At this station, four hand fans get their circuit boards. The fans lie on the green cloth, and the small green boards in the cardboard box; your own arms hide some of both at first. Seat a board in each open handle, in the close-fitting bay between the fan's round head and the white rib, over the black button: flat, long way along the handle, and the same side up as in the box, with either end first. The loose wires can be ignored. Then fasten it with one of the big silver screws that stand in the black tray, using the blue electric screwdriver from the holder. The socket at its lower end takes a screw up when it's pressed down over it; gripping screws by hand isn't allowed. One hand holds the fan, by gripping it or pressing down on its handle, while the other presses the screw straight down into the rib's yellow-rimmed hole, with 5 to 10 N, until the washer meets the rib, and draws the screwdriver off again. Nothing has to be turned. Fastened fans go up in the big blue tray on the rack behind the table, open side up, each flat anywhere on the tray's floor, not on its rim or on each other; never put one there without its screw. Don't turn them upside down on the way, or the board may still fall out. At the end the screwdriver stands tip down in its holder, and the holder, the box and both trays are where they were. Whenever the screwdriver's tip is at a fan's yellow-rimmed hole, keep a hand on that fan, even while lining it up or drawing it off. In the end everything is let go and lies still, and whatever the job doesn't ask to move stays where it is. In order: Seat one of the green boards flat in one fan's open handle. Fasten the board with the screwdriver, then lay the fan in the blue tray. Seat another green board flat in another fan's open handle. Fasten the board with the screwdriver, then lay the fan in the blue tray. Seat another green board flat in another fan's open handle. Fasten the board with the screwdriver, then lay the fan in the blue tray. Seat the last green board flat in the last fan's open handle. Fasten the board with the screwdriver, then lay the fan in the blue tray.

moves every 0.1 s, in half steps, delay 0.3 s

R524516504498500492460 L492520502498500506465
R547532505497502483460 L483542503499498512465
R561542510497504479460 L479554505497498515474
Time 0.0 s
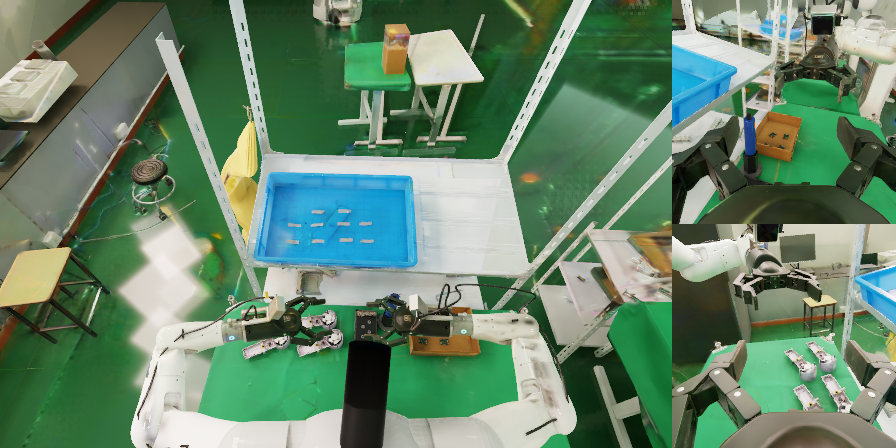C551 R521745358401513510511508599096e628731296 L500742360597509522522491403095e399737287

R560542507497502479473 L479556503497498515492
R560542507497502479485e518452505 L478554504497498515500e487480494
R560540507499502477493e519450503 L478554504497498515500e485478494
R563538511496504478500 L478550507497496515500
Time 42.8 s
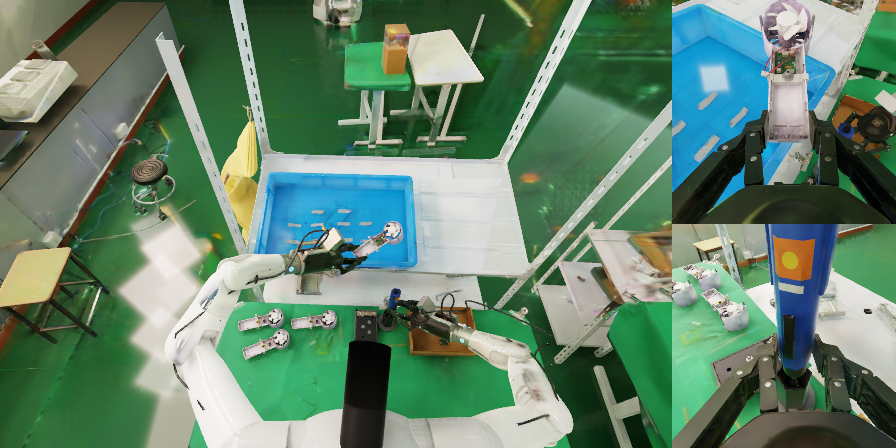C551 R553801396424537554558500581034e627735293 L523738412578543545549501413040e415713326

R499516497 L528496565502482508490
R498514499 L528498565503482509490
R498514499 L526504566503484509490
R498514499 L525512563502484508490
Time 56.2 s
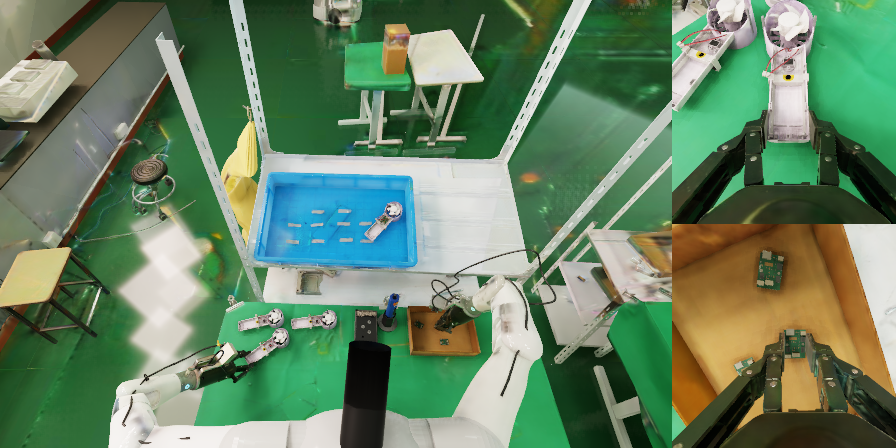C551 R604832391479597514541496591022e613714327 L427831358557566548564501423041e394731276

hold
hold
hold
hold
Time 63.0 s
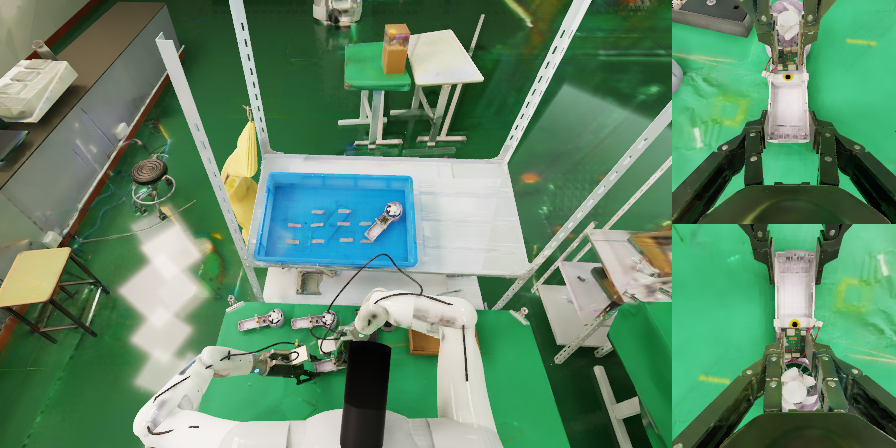C551 R507827355476597493478501598022e578713344 L490831351573566518523500403040e400737288

hold
hold
hold
hold
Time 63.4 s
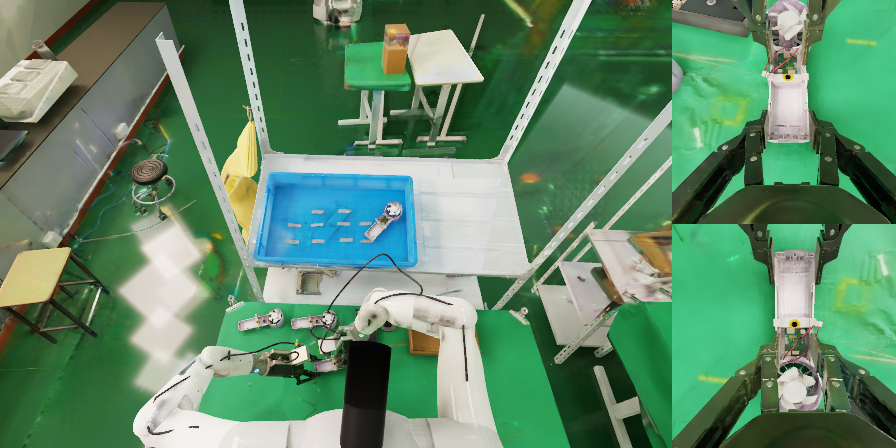C551 R508827355476597493478501598031e579712344 L490831351573566518523500403040e400737288

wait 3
R514462505497502505524
R528424509492504512524
R548434523493512517517
R560466522493518522500
R569486520494522523500
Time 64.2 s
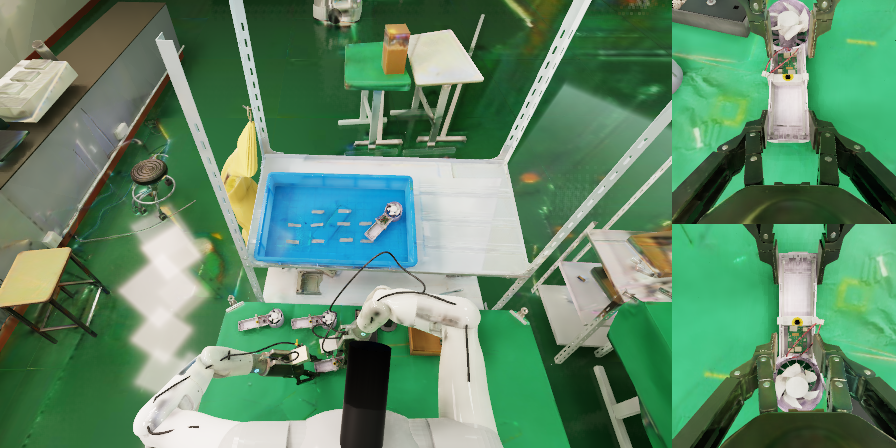C551 R509823355474596492478503598044e583711343 L490831351573566518523500403040e400737288

R566484520496524524500
R565482522499522523500
R565482522501524523500
R566484523503526521500
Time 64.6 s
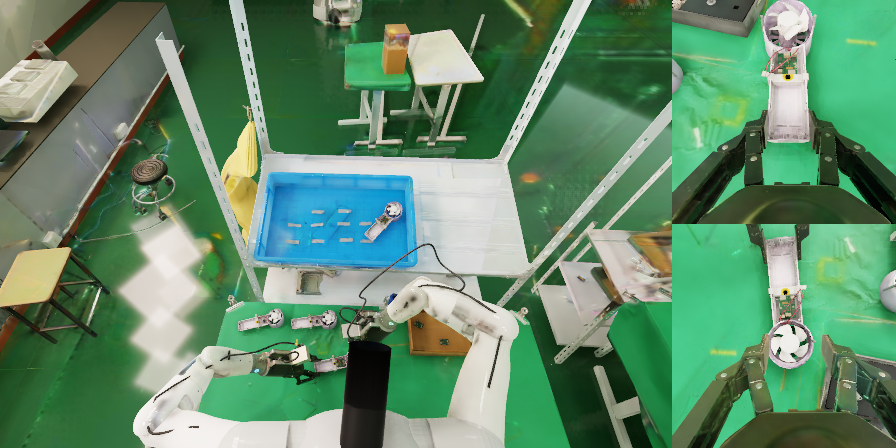C551 R520816359459591492489504599054e602711335 L490831351573566518523500403040e400737288

R568484522504524522500
R565482522506526523500
R568484524504528522500
R566484523506526523500
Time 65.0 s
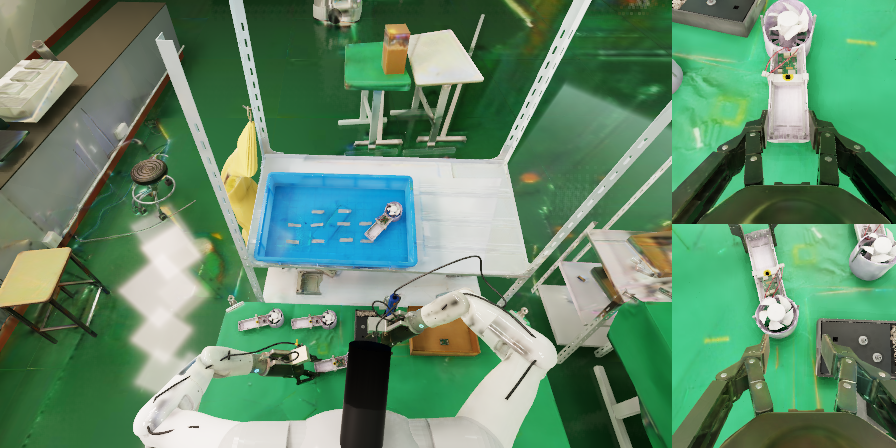C551 R531813363446584499501502600054e619713322 L490831351573566518523500403040e400737288

R567482526506526523500
R568484524506528523500
R566482528508528524500
R560490533506528526500
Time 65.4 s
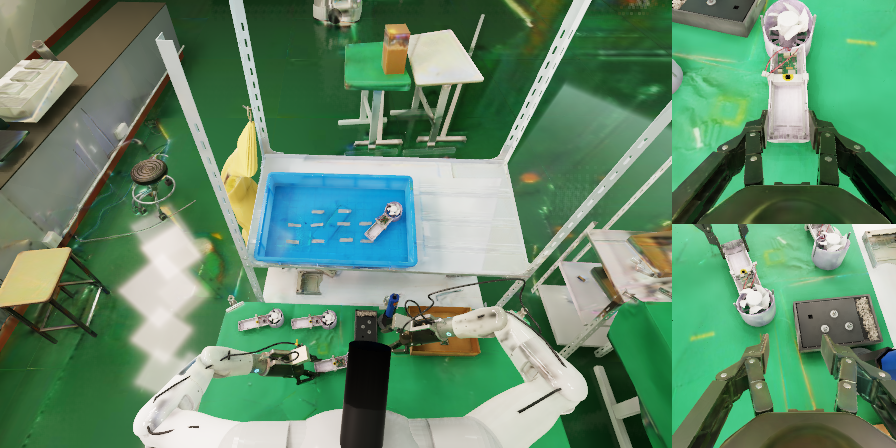C551 R546809368432572515519498598054e631716304 L490831351573566518523500403040e400737288

R551492542508530527500
R529498546506528526500
R514504543506522523500
R503502538505516521500
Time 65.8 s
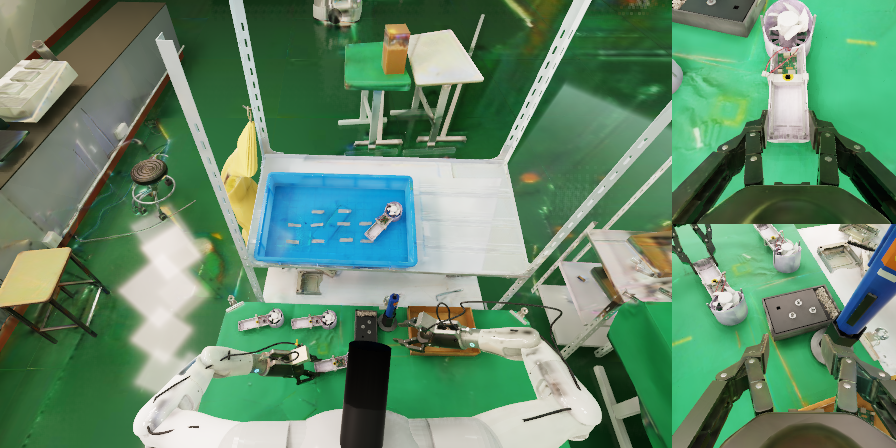C551 R559807375426558533538496592054e634720293 L490831351573566518523500403040e400737288

R499504530504512515500
R494502527504510512500
R493502522503508509500
R496502517503506507500
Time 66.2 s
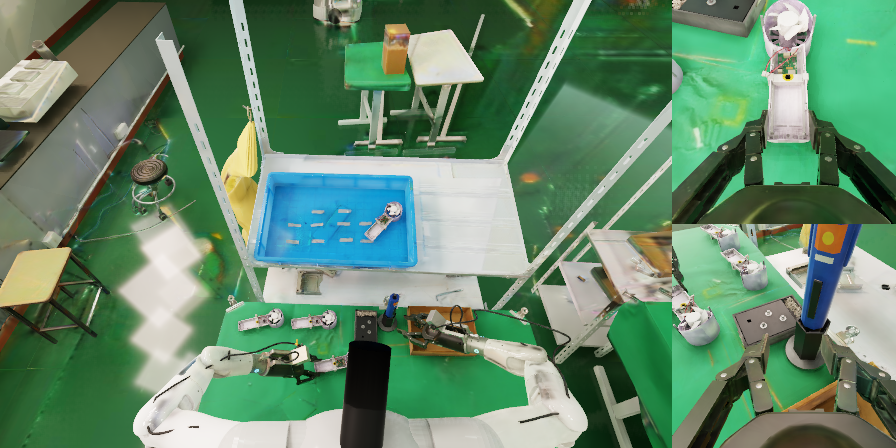C551 R562808383424546546551498586054e630729291 L490831351573566518523500403040e400737288

R497500515501504506500
R497500515501504506500
R495498518503504507500
R496498517503504507500
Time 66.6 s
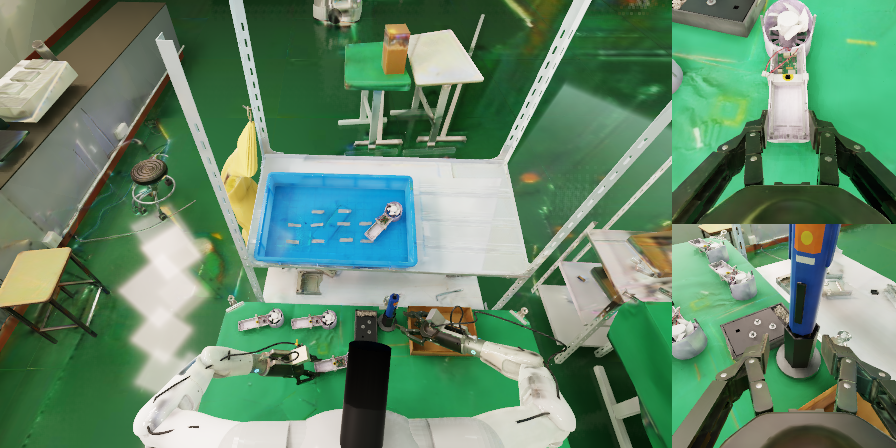C551 R562809387424541551556500583054e627734292 L490831351573566518523500403040e400737288

R495496511
R496494507
R499494504
R498494503
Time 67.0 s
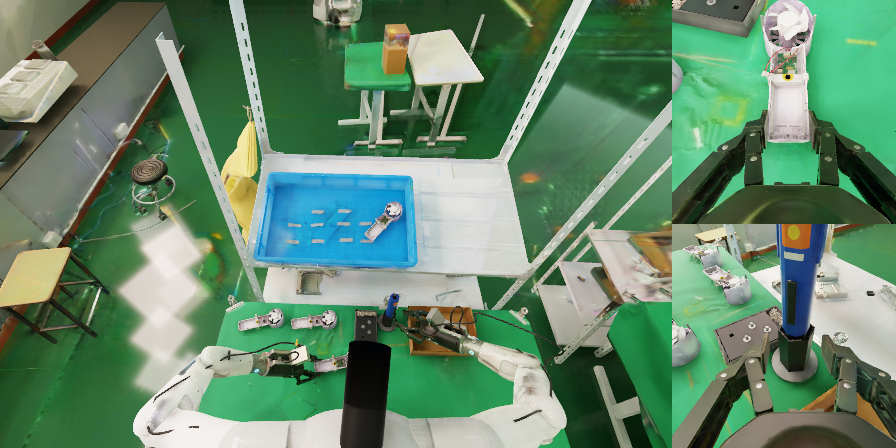C551 R562810389424538553558501582054e625737294 L490831351573566518523500403040e400737288

R498494503
R498494503
hold
hold
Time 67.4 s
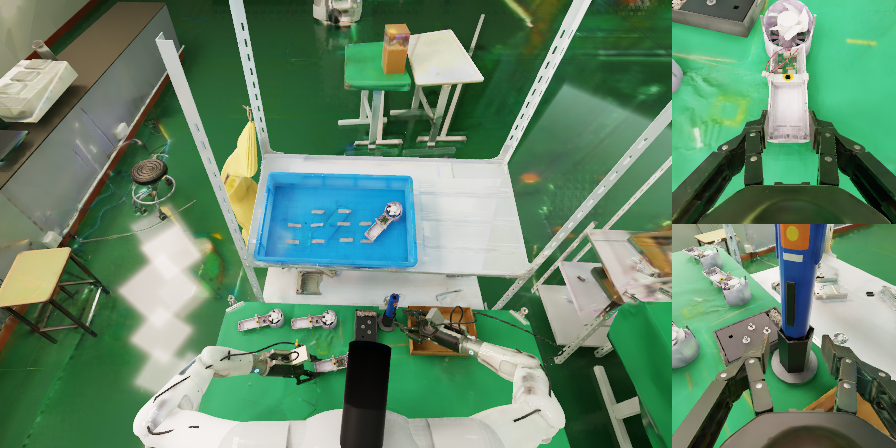C551 R561810390424538553558501582054e624738294 L490831351573566518523500403040e400737288

R488498511
R478500519
R472502517
R481504507
R486502507
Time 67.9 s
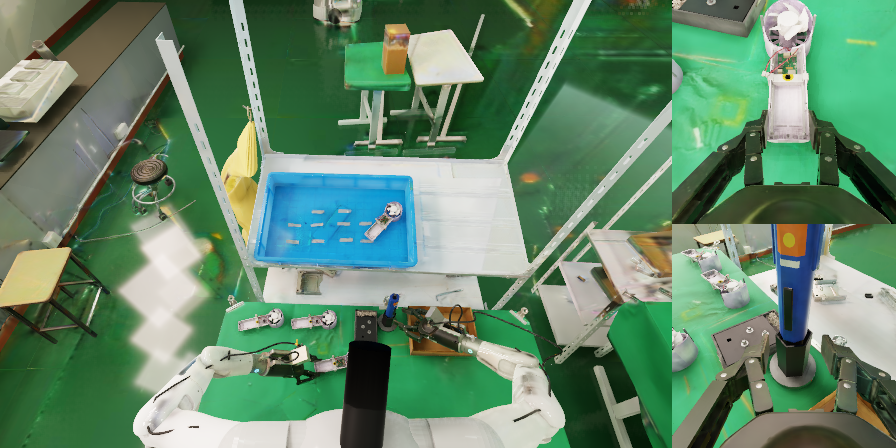C551 R561809391424537554558501581054e624738295 L490831351573566518523500403040e400737288

R486502507
R483502508
R484502506
R484502509
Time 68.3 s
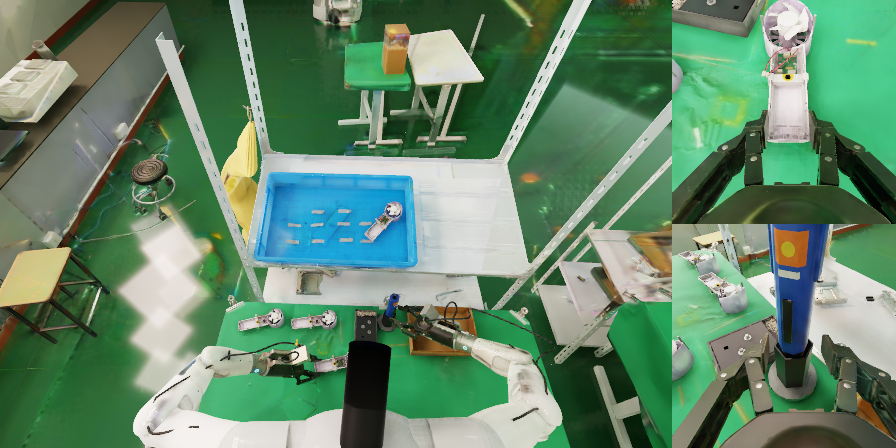C551 R557810394424537554558501581054e623738296 L490831351573566518523500403040e400737288

R484502509
R488502504
R494502501
R497502498
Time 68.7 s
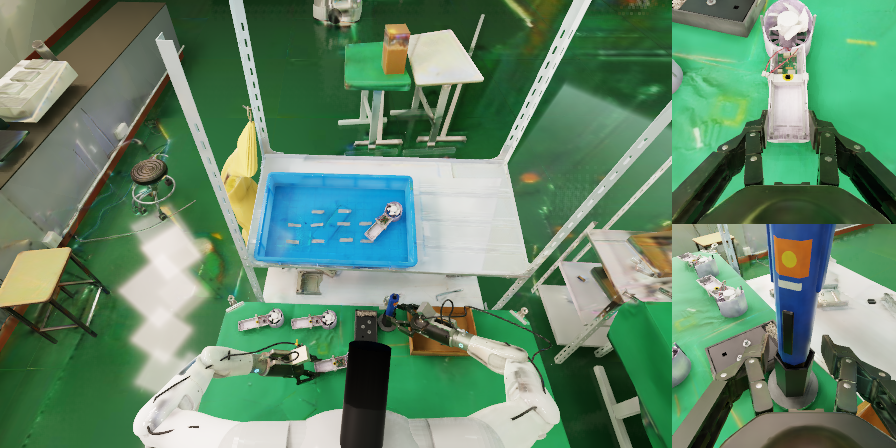C551 R554810396424537554558501581054e622739297 L490831351573566518523500403040e400737288

R498504499
R497502498
R497502498
hold
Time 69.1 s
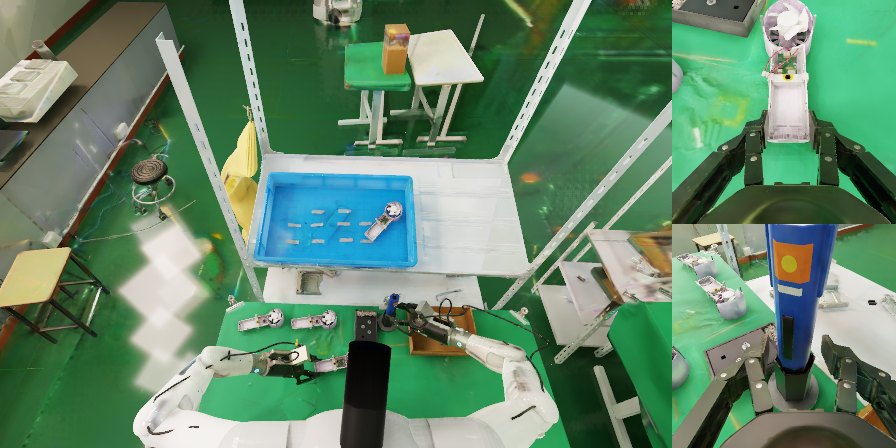C551 R554810396424537554558501581054e622739297 L490831351573566518523500403040e400737288

R501504498
hold
hold
hold
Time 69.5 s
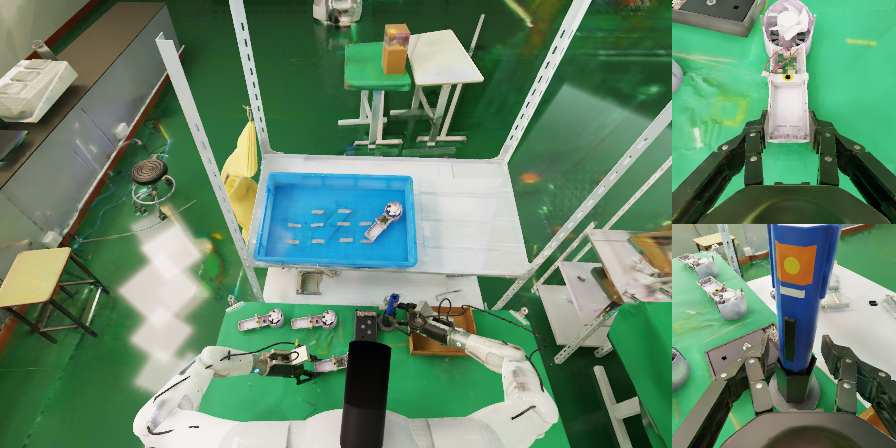C551 R553810396424537554558501582054e622739297 L490831351573566518523500403040e400737288

hold
R500500500500500500460
R500500500500500500460
R500500500500500500460
R500500500500500500467
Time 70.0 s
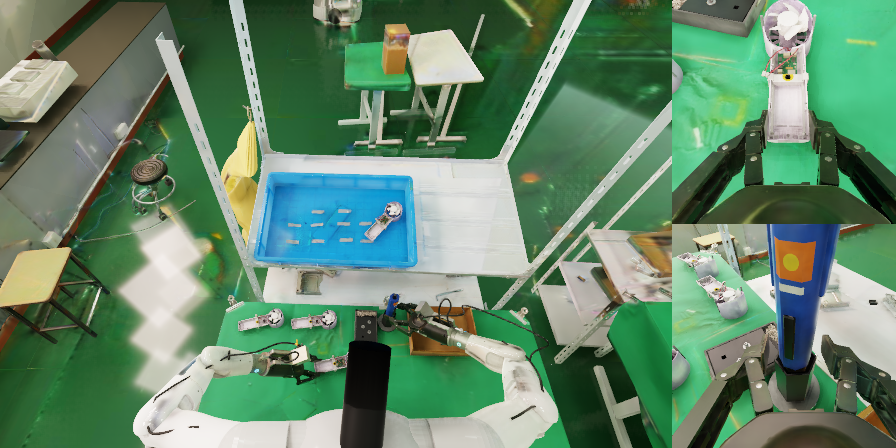C551 R553810396424537554558501581054e622739297 L490831351573566518523500403040e400737288

R500500500500500500466
R500500500500500500466
hold
hold
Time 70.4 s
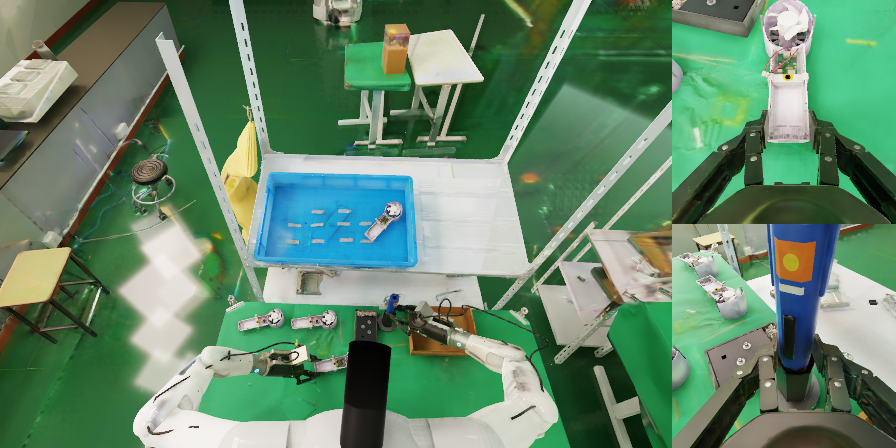C551 R553810396424537554558501582034e622739297 L490831351573566518523500403040e400737288

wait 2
R502492501
R502484501
R502468501
R502456501
R503436502
R503424502
R503416502
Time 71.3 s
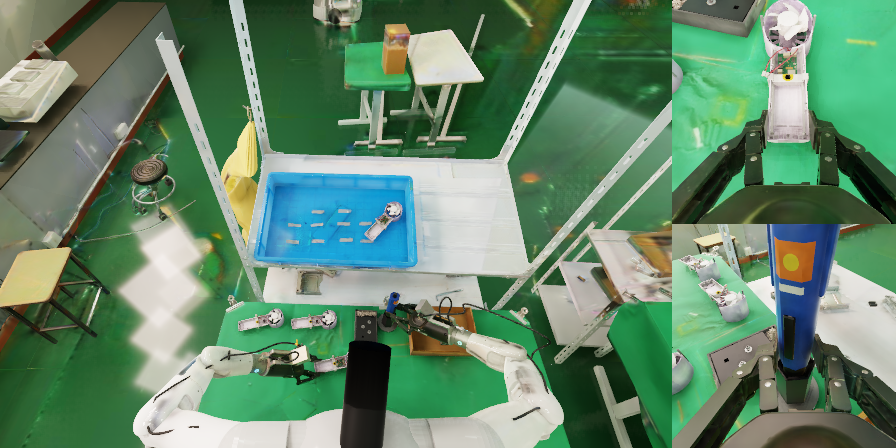C551 R553806396424537553558501582034e625736296 L490831351573566518523500403040e400737288

R504414505
R487426494503494499490
R470436484503488499490
R451472472503484499490
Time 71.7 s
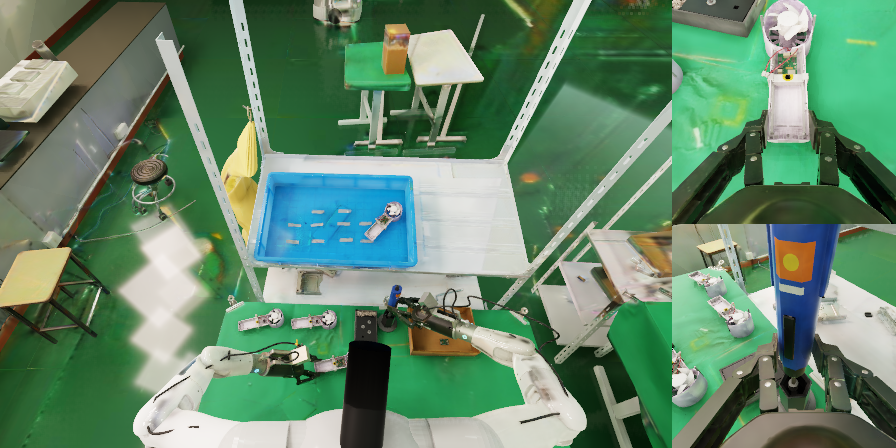C551 R553792396424537553558502582035e631728292 L490831351573566518523500403040e400737288

R444498469503480499490
R437520465500480500490
R439520468502480501490
R465512484502488501490
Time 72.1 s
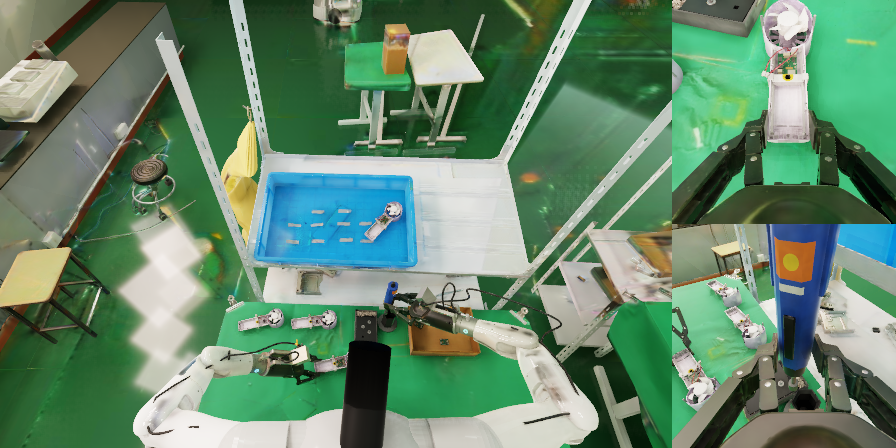C551 R546784392420537547551500586035e633723293 L490831351573566518523500403040e400737288

R475518490499492502490
R480526494500494500490
R476532489500492500490
R486516495
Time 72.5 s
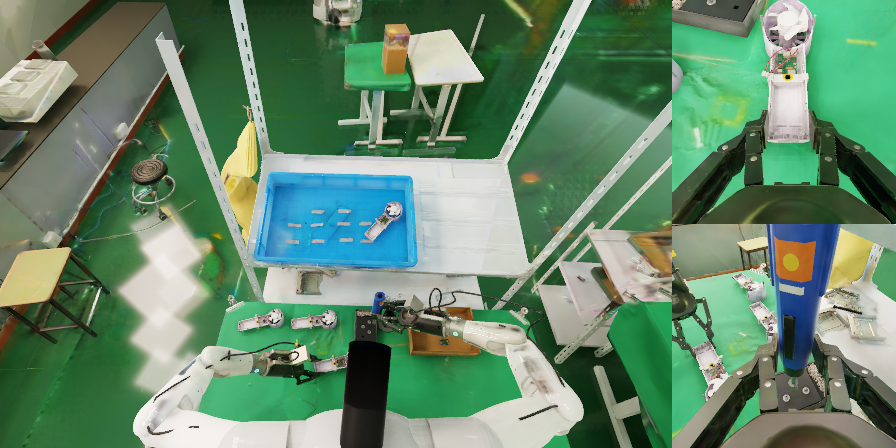C551 R537789386415537537541501591035e629727297 L490831351573566518523500403040e400737288

R494514498
R496512502
R496516502
R496510502
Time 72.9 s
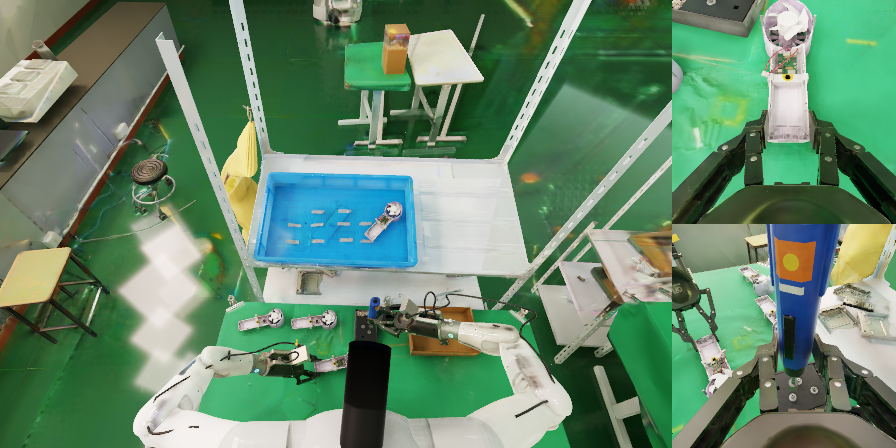C551 R534794384414538534537500593035e626730300 L490831351573566518523500403040e400737288

R496508502
R496508502
R496508502
R498508503
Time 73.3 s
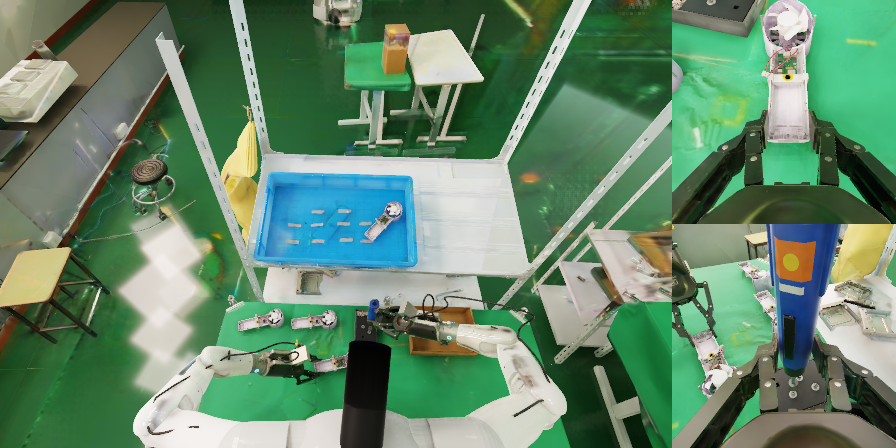C551 R534798384414538534537500593035e625732301 L490831351573566518523500403040e400737288

R498500503
R498494503
R498492503
R498492503
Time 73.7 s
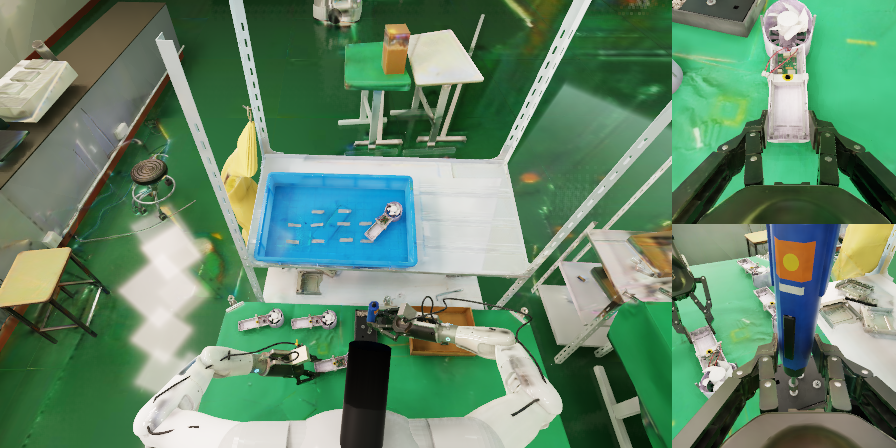C551 R534801384414538534537500593035e624734301 L490831351573566518523500403040e400737288

R498492503
R499494502
hold
hold
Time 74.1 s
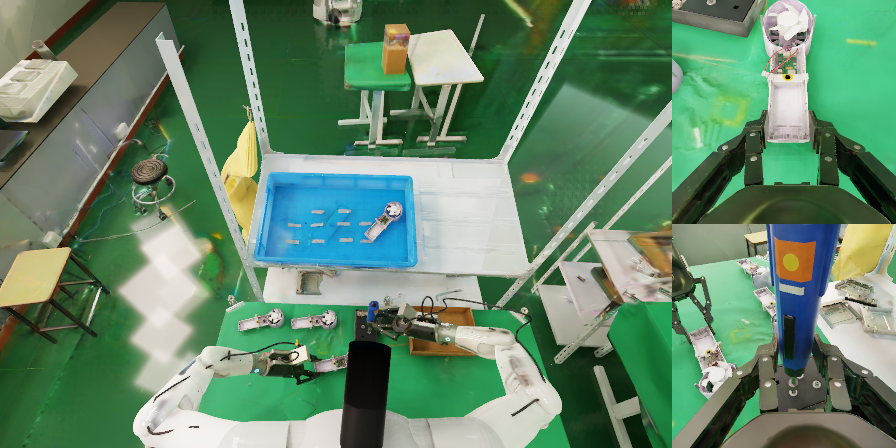C551 R534801384414538534537500593035e623734301 L490831351573566518523500403040e400737288

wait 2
R503510499
R503518499
R501520498
R498516499
R500516500
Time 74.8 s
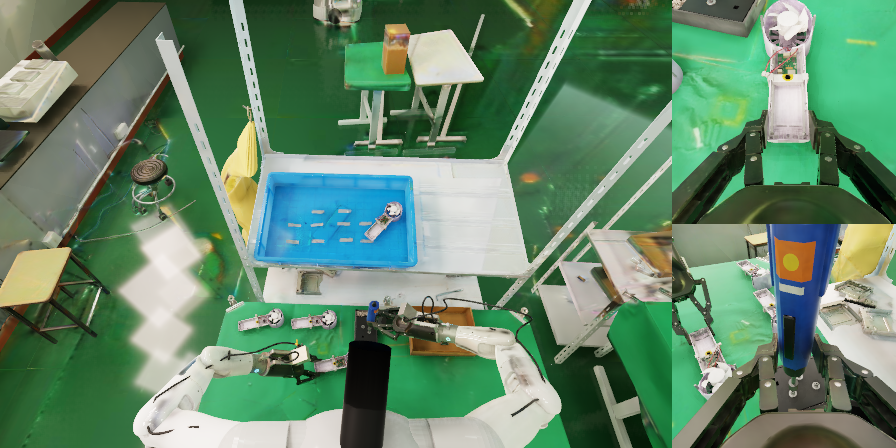C551 R534801384414537534537500593035e623735301 L490831351573566518523500403040e400737288

R500516500
R498514499
R498514499
R498510499
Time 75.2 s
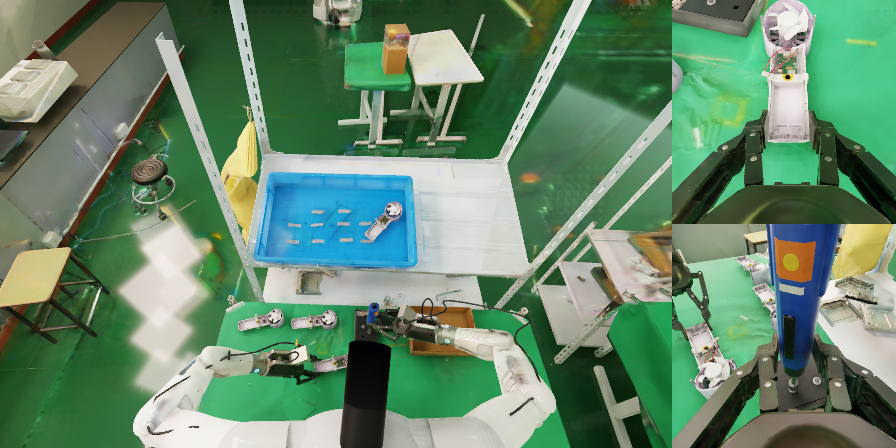C551 R534805384414538534537500593035e621737302 L490831351573566518523500403040e400737288

R500508500
hold
hold
hold
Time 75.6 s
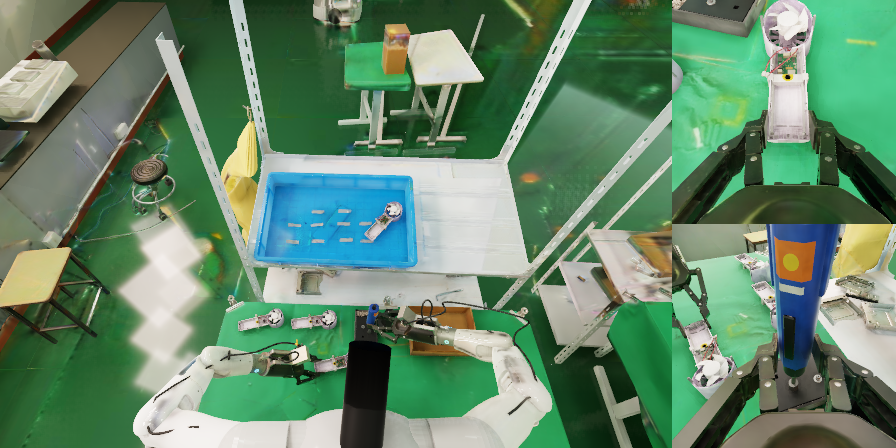C551 R534806384414537534537500593035e620738303 L490831351573566518523500403040e400737288

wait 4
R501498498
R500496500
R500496500
R502494501
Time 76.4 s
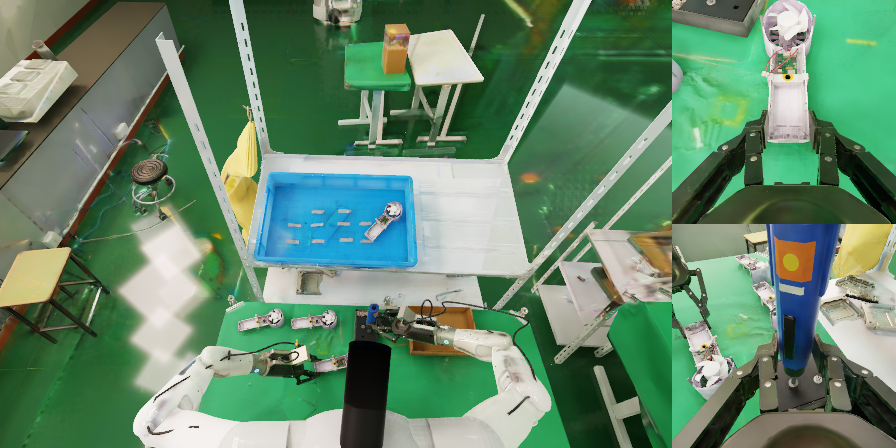C551 R534806384414537534537500593035e620738303 L490831351573566518523500403040e400737288

R502494501
R500492500
R500492500
R500492500
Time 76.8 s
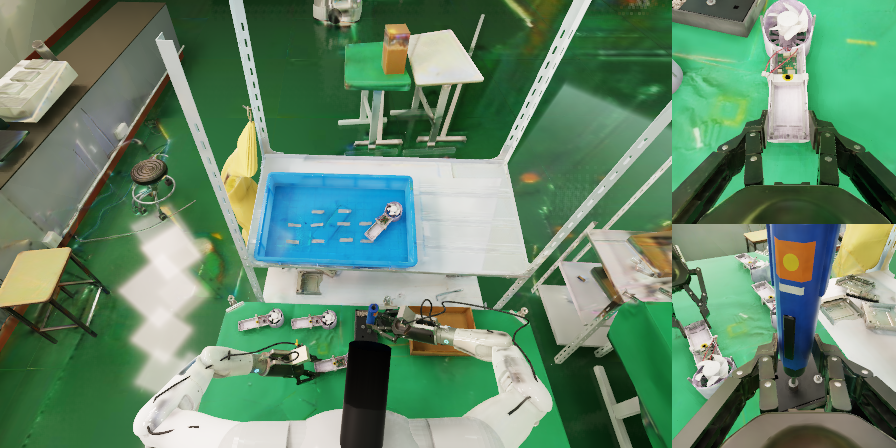C551 R534806384414538534537500593035e620738303 L490831351573566518523500403040e400737288

R500488500
R500486500
R502478501
R502470501
